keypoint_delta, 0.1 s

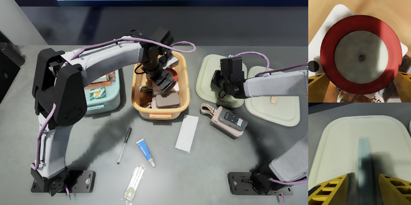R 325 558 444, 27 64 72, 94 0 -35, 45. L 26 515 399, 27 94 22, 64 0 -77, 94. Camera 608, 0 87 49, 100 0 0

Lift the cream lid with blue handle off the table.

R503526496503503497495502501 L500500500503500496497500503
